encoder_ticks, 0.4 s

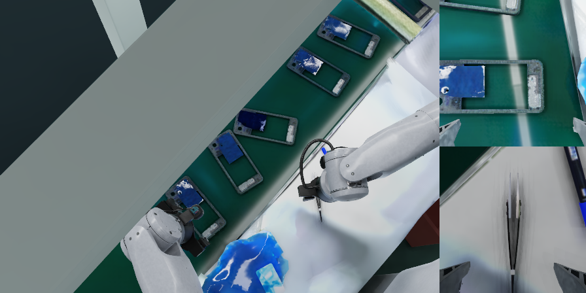R joints -42 -49 11 -114 147 -23 -85, 291 -82 62, 0 1 -100, -67 -74 -1, 61. L joints 26 -49 -15 -64 -6 9 -76, 478 188 101, -5 -34 -94, -99 14 0, 83. Camera 331 253 1390, 17 -19 -97, -75 -66 0
1572,1494,2168,756,3716,1791,1080,61,2342,1490,1873,1317,1978,2151,1189,83

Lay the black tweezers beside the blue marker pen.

1562,1487,2156,771,3707,1791,1098,32,2353,1490,1879,1310,1979,2149,1202,43
